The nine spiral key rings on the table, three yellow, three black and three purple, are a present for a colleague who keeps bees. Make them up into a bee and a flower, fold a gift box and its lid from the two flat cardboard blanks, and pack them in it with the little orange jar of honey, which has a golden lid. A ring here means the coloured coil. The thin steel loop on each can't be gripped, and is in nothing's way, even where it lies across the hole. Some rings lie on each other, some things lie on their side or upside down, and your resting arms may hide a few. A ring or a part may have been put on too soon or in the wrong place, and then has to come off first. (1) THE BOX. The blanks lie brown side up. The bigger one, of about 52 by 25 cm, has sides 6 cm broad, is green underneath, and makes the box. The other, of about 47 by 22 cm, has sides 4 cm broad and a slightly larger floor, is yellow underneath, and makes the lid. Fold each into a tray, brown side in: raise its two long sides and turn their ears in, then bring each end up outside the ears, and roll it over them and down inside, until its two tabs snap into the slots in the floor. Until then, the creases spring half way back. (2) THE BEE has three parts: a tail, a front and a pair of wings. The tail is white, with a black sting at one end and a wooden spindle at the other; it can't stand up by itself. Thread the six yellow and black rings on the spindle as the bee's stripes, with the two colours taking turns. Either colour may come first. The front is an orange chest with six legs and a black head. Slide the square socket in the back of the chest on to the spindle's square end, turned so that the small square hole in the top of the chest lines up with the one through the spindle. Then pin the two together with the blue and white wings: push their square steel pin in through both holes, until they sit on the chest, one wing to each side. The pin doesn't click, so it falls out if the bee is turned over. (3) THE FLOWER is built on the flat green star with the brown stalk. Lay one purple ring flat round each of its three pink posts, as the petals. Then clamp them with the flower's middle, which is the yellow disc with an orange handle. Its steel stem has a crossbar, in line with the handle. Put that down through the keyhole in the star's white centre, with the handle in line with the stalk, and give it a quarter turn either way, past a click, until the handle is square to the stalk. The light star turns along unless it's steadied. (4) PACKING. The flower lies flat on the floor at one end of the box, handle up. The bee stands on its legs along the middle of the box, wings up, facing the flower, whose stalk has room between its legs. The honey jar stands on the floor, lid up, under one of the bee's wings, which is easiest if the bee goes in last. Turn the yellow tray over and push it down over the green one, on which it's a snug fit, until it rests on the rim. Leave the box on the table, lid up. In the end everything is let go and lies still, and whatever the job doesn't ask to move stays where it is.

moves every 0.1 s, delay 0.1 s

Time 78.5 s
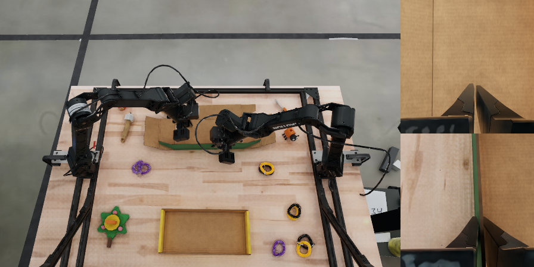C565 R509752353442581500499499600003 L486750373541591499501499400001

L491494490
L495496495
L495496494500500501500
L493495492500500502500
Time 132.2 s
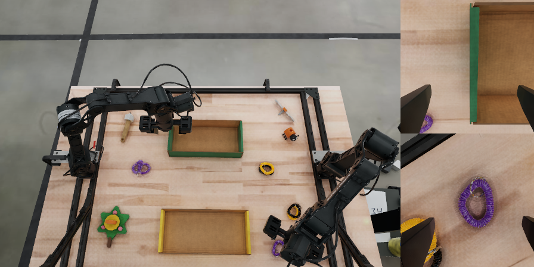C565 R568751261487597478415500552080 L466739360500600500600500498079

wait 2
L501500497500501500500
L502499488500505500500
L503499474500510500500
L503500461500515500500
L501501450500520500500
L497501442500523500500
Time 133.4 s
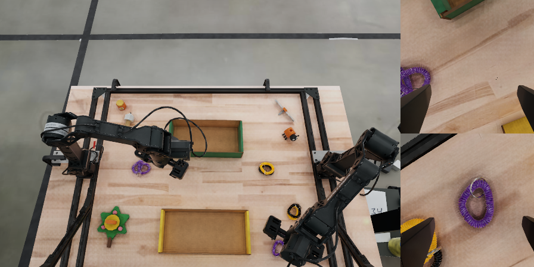C565 R568751261487597478415500552080 L461739320500600500582500443079

L463503435500534500500
L457504440500534500500
L453505447500533500500
L451505455501532500500
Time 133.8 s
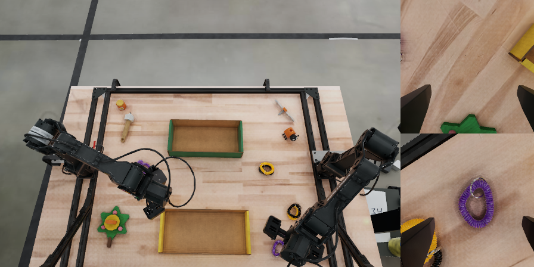C565 R568751261487597478415500552080 L445740296500600500547500412079

L451505462500531500500
L452505471500528500500
L456505478500525500500
L462504484500522500500
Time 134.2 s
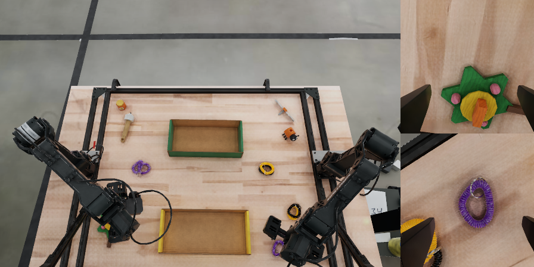C565 R568751261487597478415500552080 L426742284500600500510500400079

L469503489500517500500
L477502493500513500500
L486502497500508500500
L495501499
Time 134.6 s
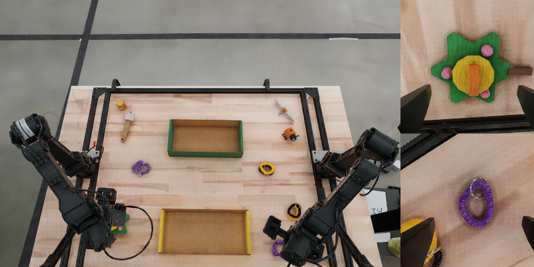C565 R568751261487597478415500552080 L416743280500600500490500401079

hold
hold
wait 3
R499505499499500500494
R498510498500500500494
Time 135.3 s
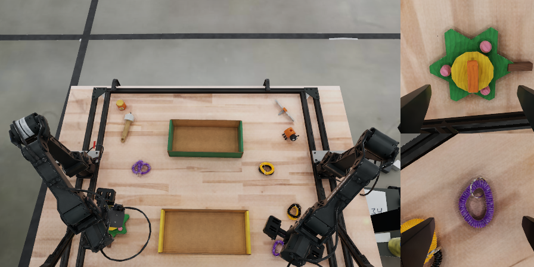C565 R568751261486597478415500552078 L416743280500600500490500401079

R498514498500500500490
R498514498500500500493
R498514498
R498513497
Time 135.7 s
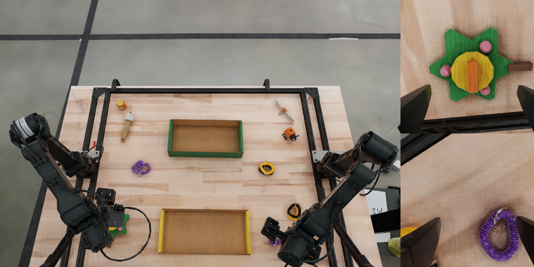C565 R567756260486596478415500552068 L416743280500600500490500401079

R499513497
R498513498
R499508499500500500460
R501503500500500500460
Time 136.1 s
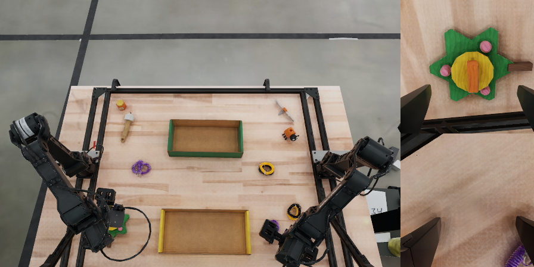C565 R566761259486596477415500552056 L416743280500600500490500401079

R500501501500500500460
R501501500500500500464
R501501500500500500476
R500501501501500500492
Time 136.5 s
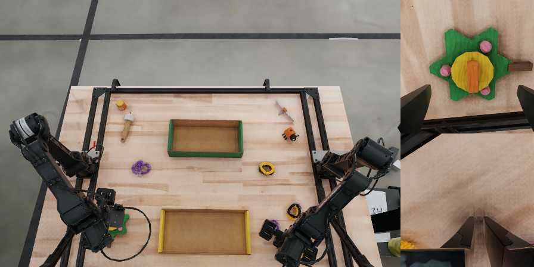C565 R566761259486596477415500552000 L416743280500600500490500401079

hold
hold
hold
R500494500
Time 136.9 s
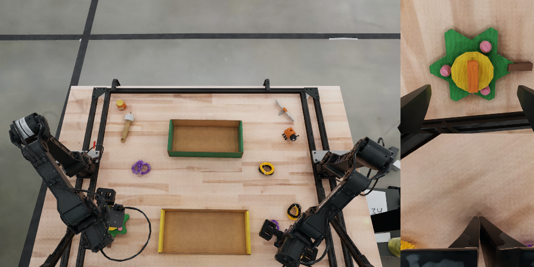C565 R566761259486596478415500552000 L416743280500600500490500401079

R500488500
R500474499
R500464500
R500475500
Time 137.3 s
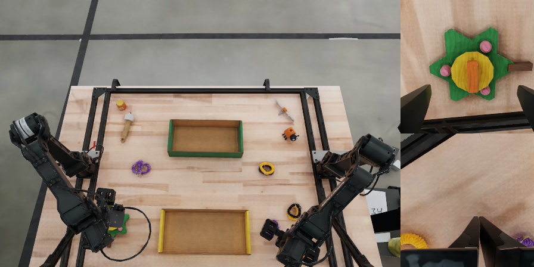C565 R566752259487597478415500552000 L416743280500600500490500401079

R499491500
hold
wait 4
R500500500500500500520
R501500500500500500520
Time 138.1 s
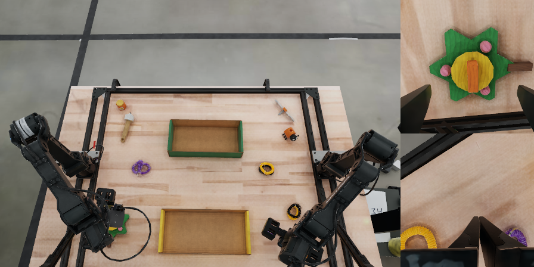C565 R566750259486597478415500552004 L416743280500600500490500401079

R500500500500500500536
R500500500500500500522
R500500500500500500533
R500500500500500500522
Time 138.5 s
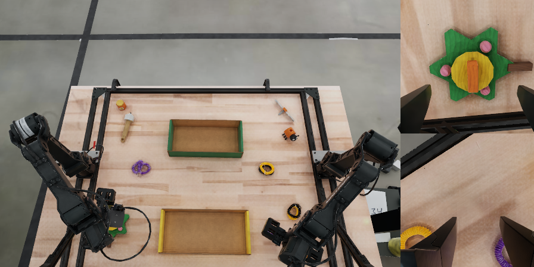C565 R566750259486597478415500552047 L416743280500600500490500401079

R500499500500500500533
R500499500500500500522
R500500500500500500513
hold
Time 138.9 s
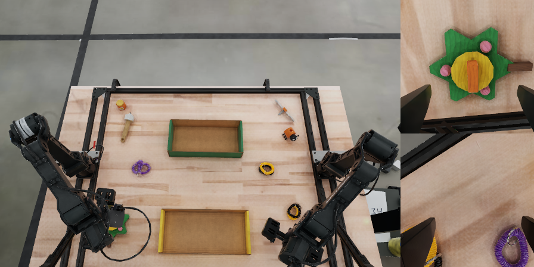C565 R566750259486597478415500552080 L416743280500600500490500401079

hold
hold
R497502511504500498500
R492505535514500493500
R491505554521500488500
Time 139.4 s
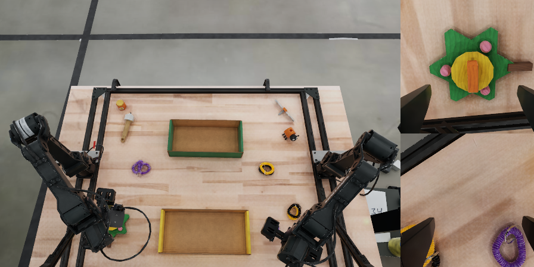C565 R564750264489598484415499553080 L416743280500600500490500401079

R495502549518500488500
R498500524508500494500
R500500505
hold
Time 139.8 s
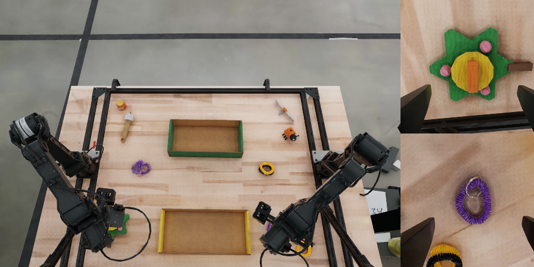C565 R563751277500600501415499552080 L416743280500600500490500401079

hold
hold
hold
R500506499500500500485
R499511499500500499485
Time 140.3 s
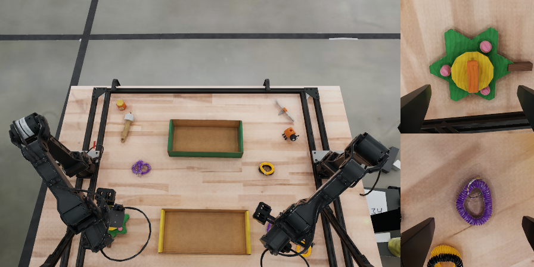C565 R563751277499600501415499552075 L416743280500600500490500401079

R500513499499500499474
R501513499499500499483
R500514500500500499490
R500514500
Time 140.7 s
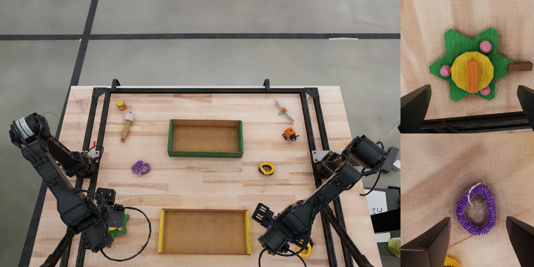C565 R563757276501600500415501552050 L416743280500600500490500401079

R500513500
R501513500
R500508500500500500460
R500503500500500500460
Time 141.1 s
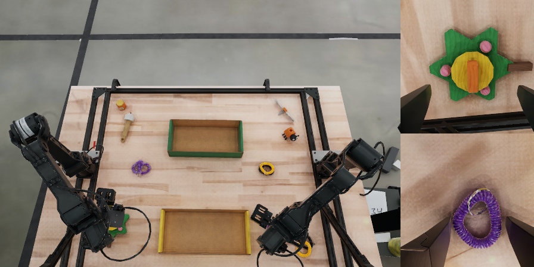C565 R563761276501600500415501552043 L416743280500600500490500401079

R501501500500500500460
R501501500500500500460
R501501501500500500460
R500495501
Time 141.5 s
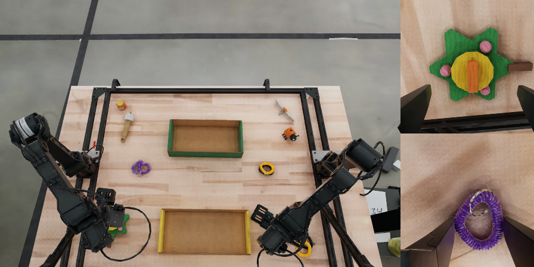C565 R563761276501600500415501552042 L416743280500600500490500401079

R501489500
R499482499
R500480500
R500487500
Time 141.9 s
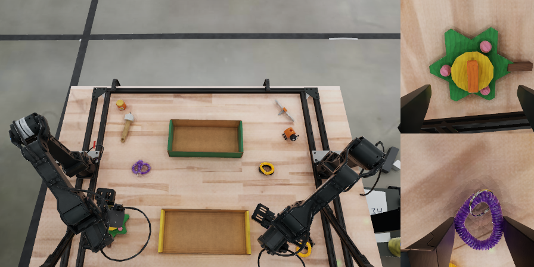C565 R563755276501600500415501552042 L416743280500600500490500401079

R500495500
R499499499
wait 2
R499501499499500501490
R499503499498499501490
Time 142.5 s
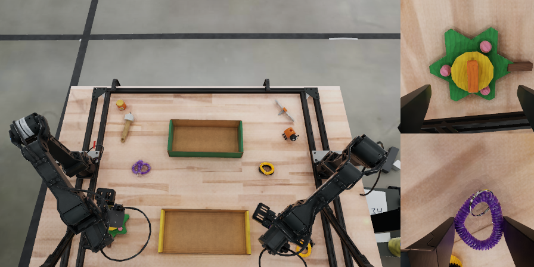C565 R563754276501600499415501552042 L416743280500600500490500401079

R499505499497499501490
R499504500497500501490
R500502500
hold
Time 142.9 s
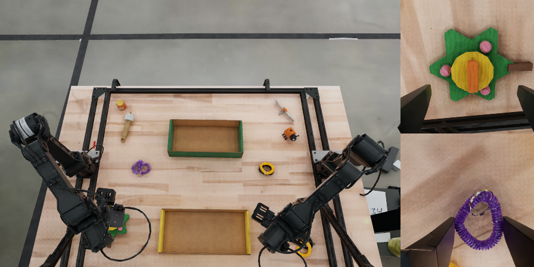C565 R563756276499600496415501552042 L416743280500600500490500401079

hold
hold
R501503500
R500505499
R500508500
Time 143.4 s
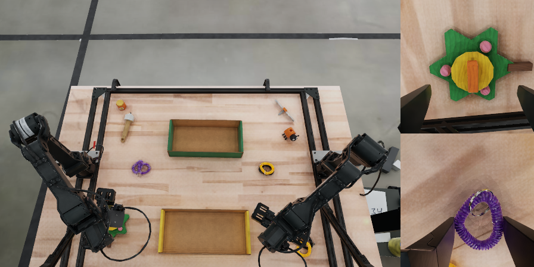C565 R563757276499600496415501552042 L416743280500600500490500401079

R500509500
R500509500
R500508500
R500505500500500500516
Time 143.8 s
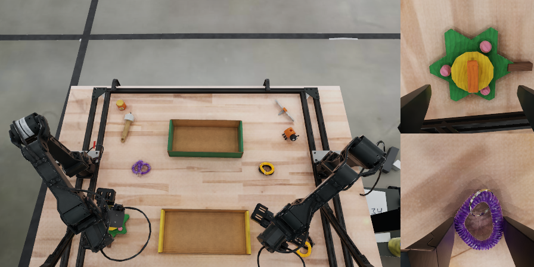C565 R563760276499600496415501552042 L416743280500600500490500401079

R500502500500500500516
R501500500500500500514
hold
hold
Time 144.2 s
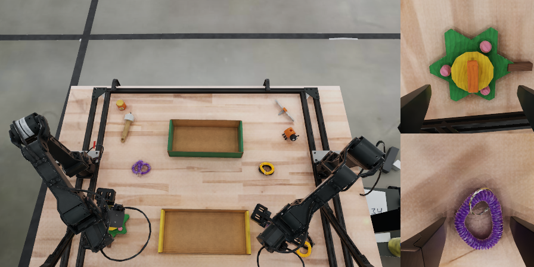C565 R563761276499600496415501552057 L416743280500600500490500401079

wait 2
R500488501
R500477501
R500472501500500501523
R500475501500500500523
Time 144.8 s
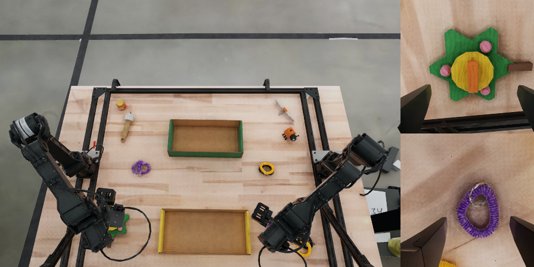C565 R563754276499600496415501552065 L416743280500600500490500401079

R500486500500500500515
R500495500
hold
hold
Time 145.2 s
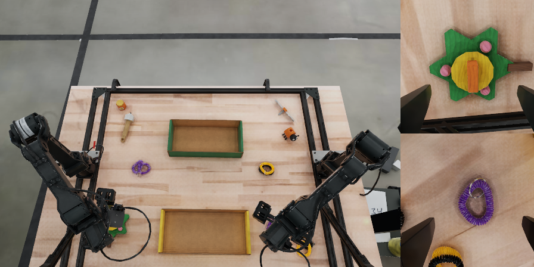C565 R563750276499600496415501552080 L416743280500600500490500401079

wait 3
R499506500501500500485
R499512500503500499485
R499516500503500498474
R499516499503500498483
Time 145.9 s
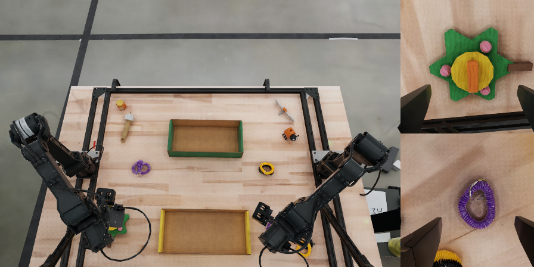C565 R563754276501600499414501552059 L416743280500600500490500401079

R499514499502501500490
R500513500
R500513500
R500513500
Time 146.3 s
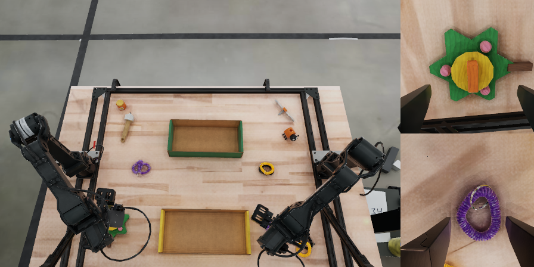C565 R563759276501600500415501552050 L416743280500600500490500401079

R500507500500500500460
R500503500500499500460
R500501501500500500460
R500500500500500500460
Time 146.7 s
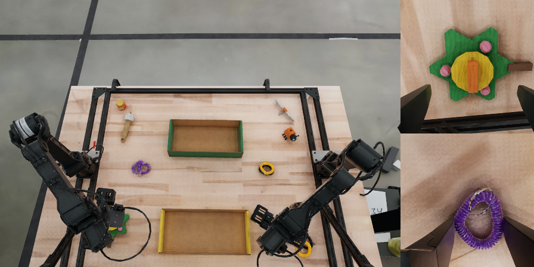C565 R563761276501600500415501552042 L416743280500600500490500401079

R500500500500500500460
R500494500
R500489501
R499483500
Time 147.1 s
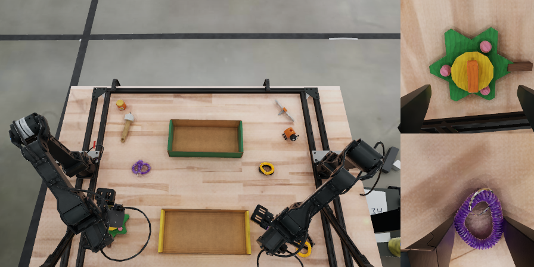C565 R563759276501600500415501553042 L416743280500600500490500401079

R500480500
R500487499
R500495500
hold
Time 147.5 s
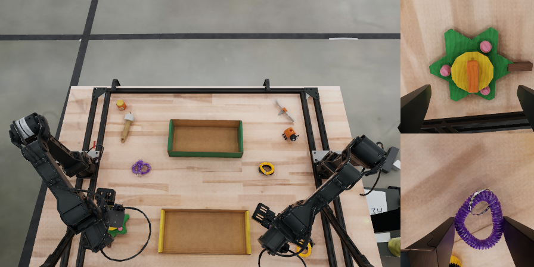C565 R563754276501600500415501553042 L416743280500600500490500401079

hold
R500502499499500501490
R500504498498500502490
R499505498497500502490
R499504499497500502490
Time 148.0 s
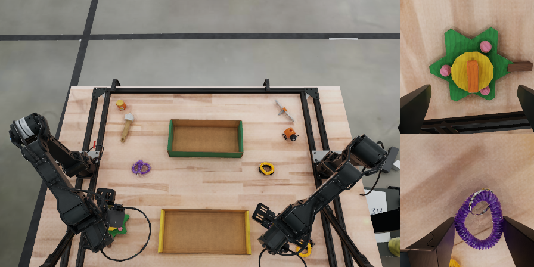C565 R563756276499600498415500552042 L416743280500600500490500401079

R500502500
hold
hold
hold
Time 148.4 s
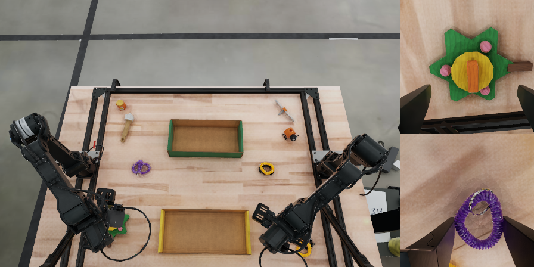C565 R563756276498600497415500553042 L416743280500600500490500401079

hold
R500503500
R500505500
R500508500
R500510500
R501509500
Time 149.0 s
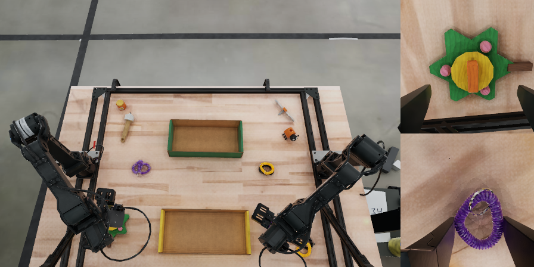C565 R563759276498600497415500552042 L416743280500600500490500401079

R500507500
R500504500500500500516
R500502500500500500516
R500500500500500500514
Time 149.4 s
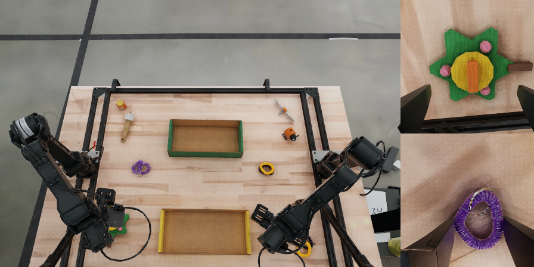C565 R563761276498600497415500552055 L416743280500600500490500401079

hold
hold
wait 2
R500489501
R501477501
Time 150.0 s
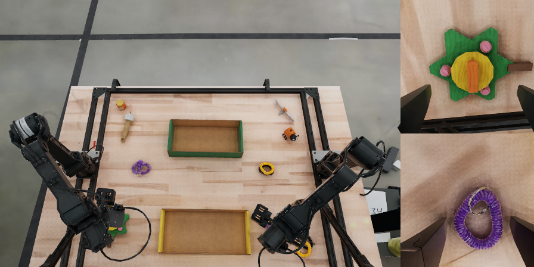C565 R562760276498600496415500552057 L416743280500600500490500401079

R500472500500500500523
R500474500500500501523
R500486500500500501515
R500495500
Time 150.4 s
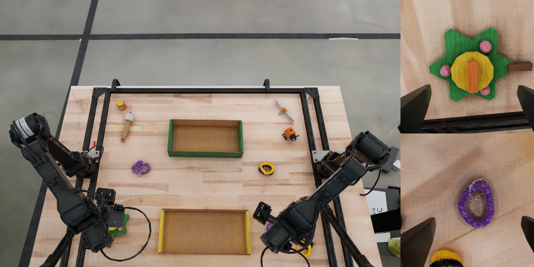C565 R563750276498600497415500552080 L416743280500600500490500401079

hold
hold
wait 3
R499506500500500499485
R499512501502500498485
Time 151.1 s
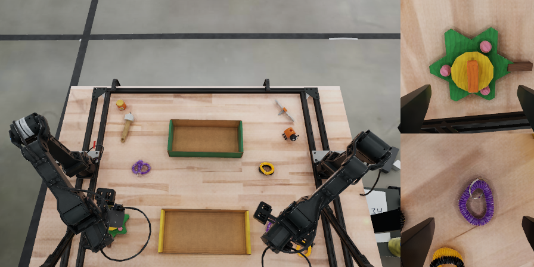C565 R563751276498600497415500552075 L416743280500600500490500401079

R499515501502500497474
R499515501502500497483
R500514499501500499490
R500514499
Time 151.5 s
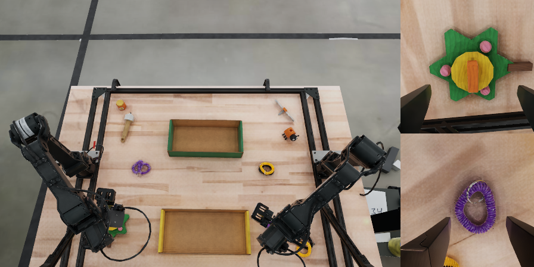C565 R562756276501600500415501552050 L416743280500600500490500401079

R500513500
R500513500
R500508501500500500460
R501503500500500500460
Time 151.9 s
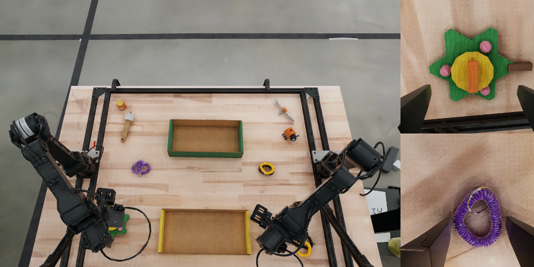C565 R562761276501600499415501552043 L416743280500600500490500401079

R501501501501500499460
R501501500501500499460
R500500500500500500460
R500494500
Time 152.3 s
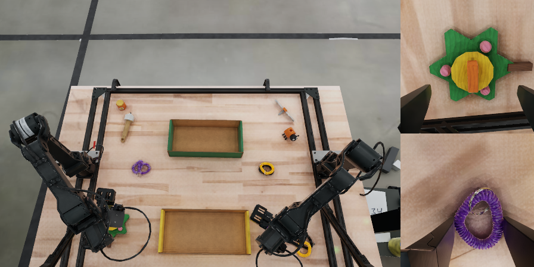C565 R562761276501600500415501552043 L416743280500600500490500401079

R501489501
R499483500
R500480500
R499487499
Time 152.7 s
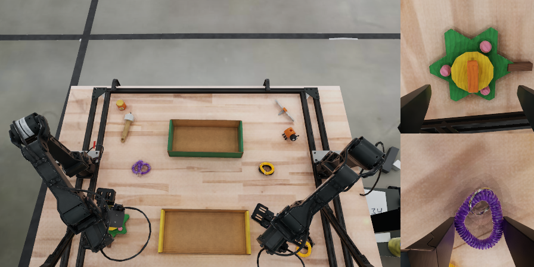C565 R563755276501600500415501552043 L416743280500600500490500401079

R500495499
hold
hold
R500502499499500501490
R500504499498499502490
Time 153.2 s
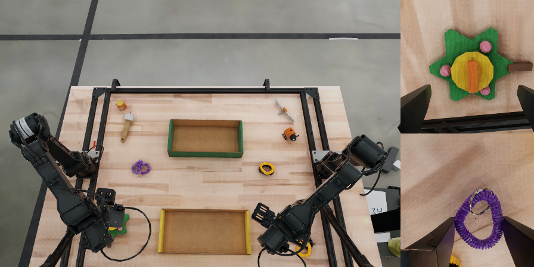C565 R563755276500600499415501552043 L416743280500600500490500401079

R499505499497499502490
R500505499497499502490
R500503499
hold
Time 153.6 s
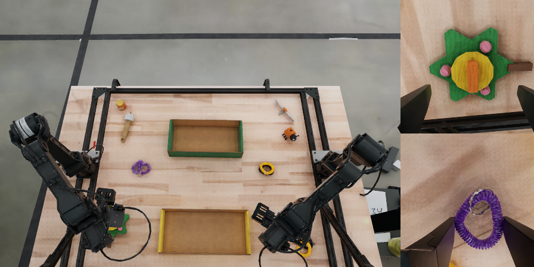C565 R563756276498600496414500551042 L416743280500600500490500401079

hold
hold
R500503500
R500505500
R500508500
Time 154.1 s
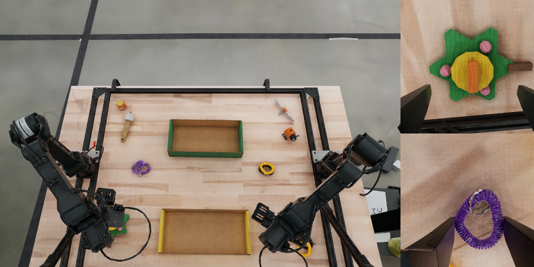C565 R563757276498600496414500551042 L416743280500600500490500401079

R500509500
R500509500
R500507500
R500504499500500499516
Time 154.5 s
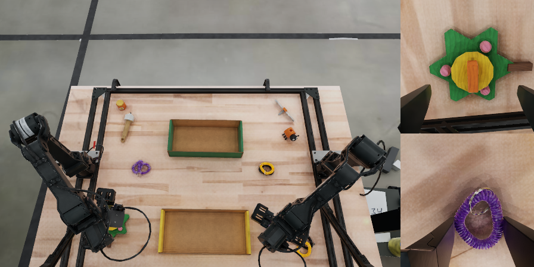C565 R563760276498600496414500551042 L416743280500600500490500401079

R500502500500500499516
R499500500500500500514
hold
hold
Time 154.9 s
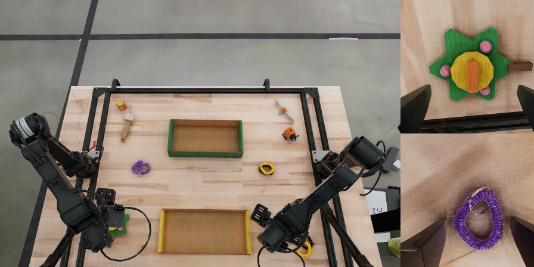C565 R563761276499600496414501551057 L416743280500600500490500401079

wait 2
R501488500
R501476501
R500472501500500500523
R500475501500500500523
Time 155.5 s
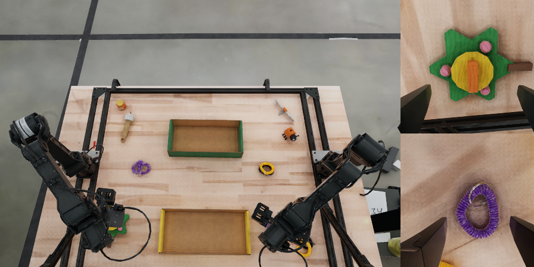C565 R563754276499600496414501551065 L416743280500600500490500401079

R499485500500500501515
R500495500
hold
hold
